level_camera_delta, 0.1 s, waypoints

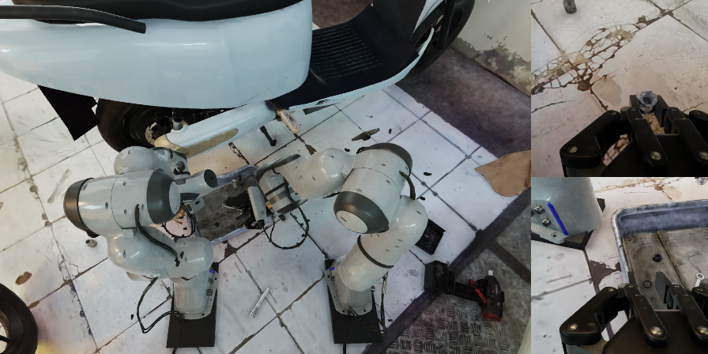R -117 1106 383, -75 62 -22, -27 1 96, 32. L -446 1115 474, -71 70 3, 4 -1 100, 26. Camera 1208, -1 88 47, 100 1 0

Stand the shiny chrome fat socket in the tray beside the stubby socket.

R510496459497487503499 L523487508498507502474
